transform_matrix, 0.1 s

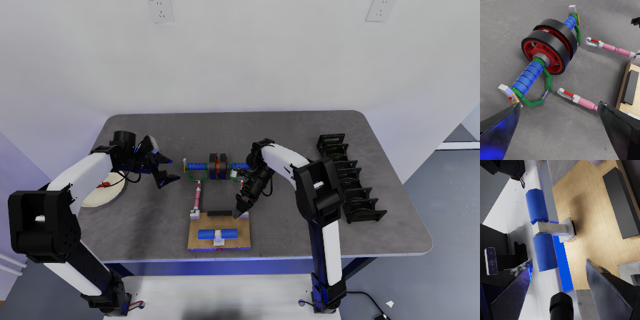R 235 -50 117, -57 54 -62, 62 -21 -76, 53. L 386 176 160, 33 -68 -65, -88 -47 4, 81. Camera -126 -53 815, 64 -1 -76, -1 -100 0
right matrix: 0.538 0.621 -0.570 0.235 0.815 -0.210 0.540 -0.050 0.215 -0.755 -0.619 0.117; gripper: 0.053
left matrix: 0.335 -0.883 0.327 0.386 -0.563 -0.466 -0.682 0.176 0.755 0.044 -0.654 0.160; gripper: 0.081

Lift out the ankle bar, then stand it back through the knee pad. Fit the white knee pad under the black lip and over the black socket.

right matrix: 0.396 0.693 -0.603 0.214 0.862 -0.054 0.505 -0.041 0.317 -0.719 -0.618 0.118; gripper: 0.054
left matrix: 0.450 -0.777 0.441 0.407 -0.492 -0.627 -0.604 0.197 0.746 0.055 -0.664 0.155; gripper: 0.082
